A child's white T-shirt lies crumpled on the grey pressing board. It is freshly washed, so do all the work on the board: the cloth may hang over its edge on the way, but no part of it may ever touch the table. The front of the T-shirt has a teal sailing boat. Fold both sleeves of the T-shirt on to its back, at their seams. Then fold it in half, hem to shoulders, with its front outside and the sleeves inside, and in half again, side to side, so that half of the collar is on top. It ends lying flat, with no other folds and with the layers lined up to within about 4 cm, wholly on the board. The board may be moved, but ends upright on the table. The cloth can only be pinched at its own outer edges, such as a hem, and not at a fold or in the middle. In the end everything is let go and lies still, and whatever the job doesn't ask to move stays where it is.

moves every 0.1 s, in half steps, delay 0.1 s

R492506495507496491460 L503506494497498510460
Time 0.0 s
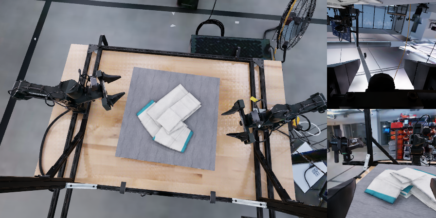C571 R560703303401496486486502599080 L458700343596493527473511596080

R481510488517492483460 L509512489492496519460
R481510488517492483469 L507510491492494519468
R481512488516492481488 L507510493492492519488
R479514488518492478500 L509514487492494521500
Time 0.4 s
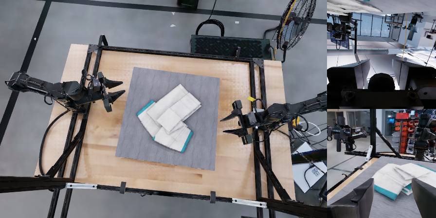C571 R557705301402506482482495598038 L459702341595505529470512595038

R481510488517492483500 L507512489493494519500
R481514488516492481500 L507512491492494519500
R479516486518492478500 L509512489490494521500
R481512488517492483500 L507510489492494519500
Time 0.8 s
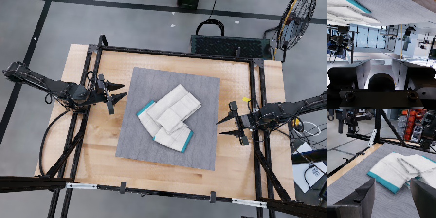C571 R554707299405522478475487596037 L461705338593520532465512593037

R481510488517492483500 L507512489492494519500
R479514488518492478500 L509514487492494521500
R481512490516492481500 L507512489492496519500
R481512490516492481500 L507512489492494519500
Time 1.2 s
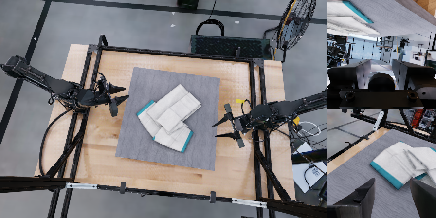C571 R550709296411538477467480592037 L462707336587535534460513591037

R479514488518492478500 L509514487492494523500
R483512487517492483500 L507510487492496519500
R483512489517492483500 L507512489492494519500
R479514488518492478500 L509512487492494521500
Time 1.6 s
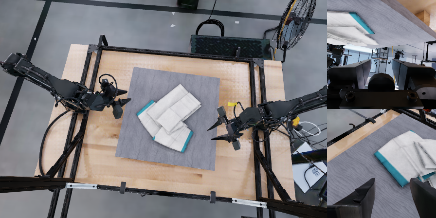C571 R547712294418552476459475588037 L464710334580549535454511588037

R481512490516494481500 L507510489492494519500
R483512489516492481500 L507512489492496519500
R481514488518492478500 L509512487492494521500
R481512490517492483500 L507512489492494519500
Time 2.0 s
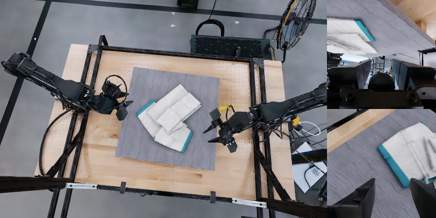C571 R543714292428566479450472582037 L465713332571561535450509586037

R481512490517492483500 L505512490492494519500
R479514490518492478500 L507514487492494523500
R483510489517492483500 L507510487492496519500
R483514489516492481500 L507512489492494519500
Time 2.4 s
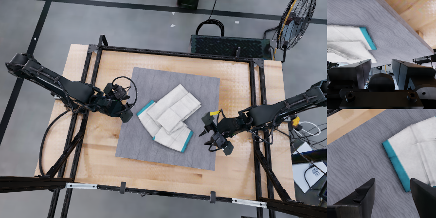C571 R539716289438577484442469575037 L466716329560573534445507583037

R481514488518492478500 L507512487492494521500
R483510489517492483500 L507510489492496519500
R483512489517492483500 L507512489492494519500
R479514490518492480500 L507512487492494521500
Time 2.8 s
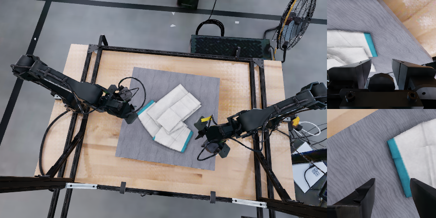C571 R536718287450586490434469568037 L468718327548582531441504581037

R481512492516492481500 L505510488492496519500
R485510493515492483500 L505508490491496517500
R485510493515494483500 L505510490493496517500
R485510491515494485500 L505510490493496517500
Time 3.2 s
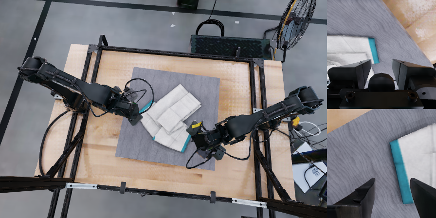C571 R532720285461592497426471561037 L469720324537589528438501579037

R487508493511496487500 L503508492495496514500
R487508493509496489500 L505506494495496512500
R490508495509496489500 L503506494495496510500
R490508495509496489500 L503506494495496510500
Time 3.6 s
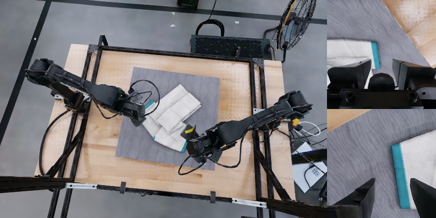C571 R529721284469595503422473557037 L470722323527593526437497577037

R492506495509496489500 L503506494497496510500
R494506497509496491500 L502506494497498508500
R494506498507496491500 L502504496497498508500
R494504498505498494500 L502504498497498506500
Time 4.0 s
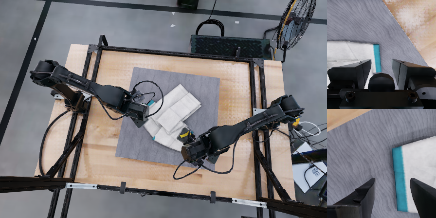C571 R528722283476597508419475553037 L470723321521595524435495576037

R494504497505498494500 L502504498497498506500
R494506497505498494500 L502504496497498506500
R494506497505496494500 L502504496497498506500
R494506497507496491500 L502504496497498506500
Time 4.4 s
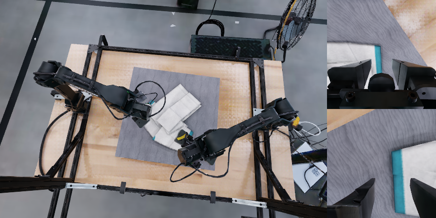C571 R526722282479597511417477550037 L470724321516596522435494575037

R494506497507496491500 L502504496497498508500
R494506497507496493500 L503504494499496508500
R494506498505498494500 L502504496499496508500
R494506498505498492500 L502504496497498508500
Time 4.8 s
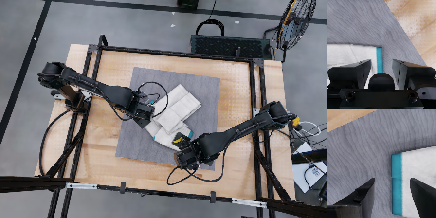C571 R525723281484598515414479547037 L471724320511597520434492574037

R496504498503498494500 L502504496496500504500
hold
hold
hold
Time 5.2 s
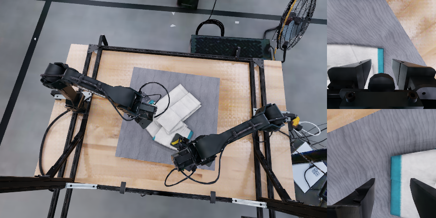C571 R524723281487598516413481546037 L471725319509598519433492574037

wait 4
R498504502 L502502500
R496508500 L502504500
R494508500 L504508500
R494508500 L504508500
R498506502 L504506502
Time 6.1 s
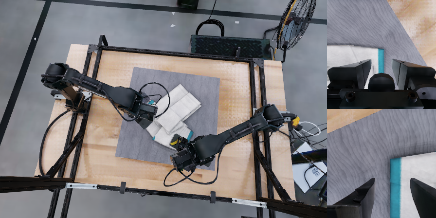C571 R524725281487598516413481546037 L472726319509598519433492574037

R498504502 L502506502
R498506500 L500508502
R498506502 L500510502
R498508502 L502508502
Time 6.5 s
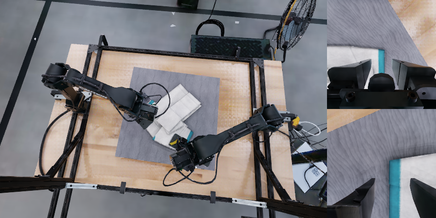C571 R523726281487598516413481546037 L472727319508598519433492574037

R500506502 L502506502
R500506502 L500506502
R502508502 L500506502
R500508502 L498508504
